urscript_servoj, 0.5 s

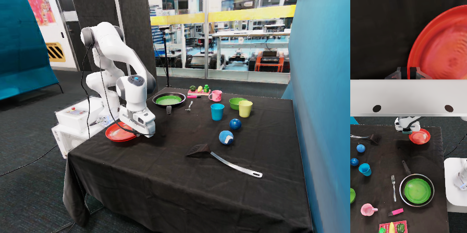R joints -31 18 -2 -113 -4 120 -65, 464 -322 67, -21 4 -98, -96 17 22, 4. Camera 1001 -917 548, -42 78 -46, 90 44 -7
servoj([-0.5435, 0.3118, -0.0394, -1.9758, -0.0713, 2.0947, -1.1390])
rq_move(243)

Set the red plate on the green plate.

servoj([-0.5435, 0.2872, -0.0386, -1.9630, -0.0713, 2.0543, -1.1410])
rq_move(255)
